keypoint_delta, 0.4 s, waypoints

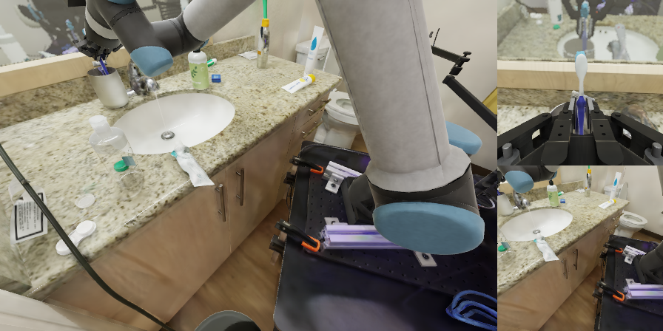R -430 205 643, -63 61 49, 61 0 79, 12. Camera 358, 3 71 70, 100 -4 0

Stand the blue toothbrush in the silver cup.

R502517500509500509494500490
